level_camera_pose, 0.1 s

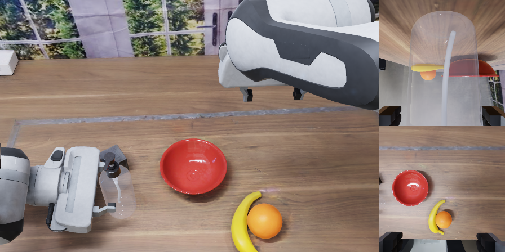R 151 518 512, 1 100 1, 100 -1 5, 78. L -171 777 471, 99 16 4, -4 -1 100, 77. Camera 869, 0 76 64, 100 0 0
R538630378501600501600499505078 L457694368599516504496499600077

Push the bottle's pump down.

R538630378501600500600499505078 L457694368598517504496499600078
